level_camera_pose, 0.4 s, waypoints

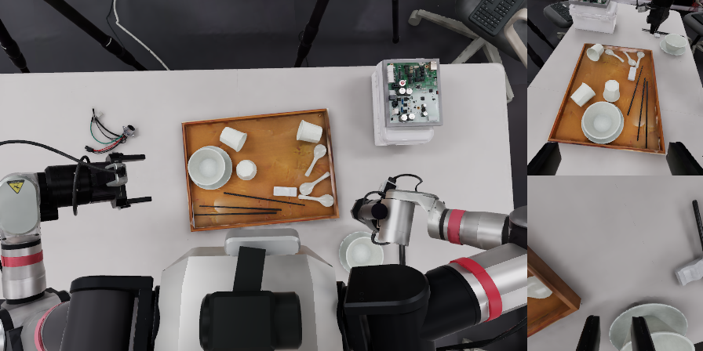R 301 1012 -72, 2 100 -6, 88 -4 -48, 24. L -290 806 32, 81 57 12, 19 -7 -98, 88. Camera 1106, 0 100 5, 100 0 0
R575753232502600494588496452024 L428702258581557512519493402088

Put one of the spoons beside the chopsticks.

R542759259501600500555500417025
